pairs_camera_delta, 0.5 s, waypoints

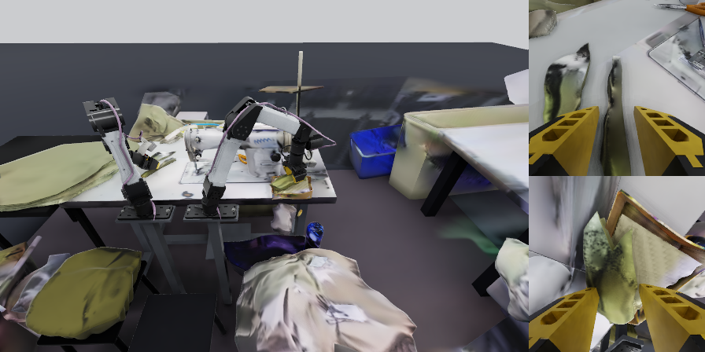R 125 4 1057, -5 76 65, 48 59 -65, 50. L -542 -63 1193, 50 18 85, 78 33 -53, 44. Camera 712, 0 -79 -61

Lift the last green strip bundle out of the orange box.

R: position x=-2 y=+17 z=+12 rotation rx=+0.1 ry=-0.1 rz=-0.3 grip=-1 | L: position x=-9 y=-35 z=-41 rotation rx=+1.7 ry=+0.2 rz=+1.7 grip=+1
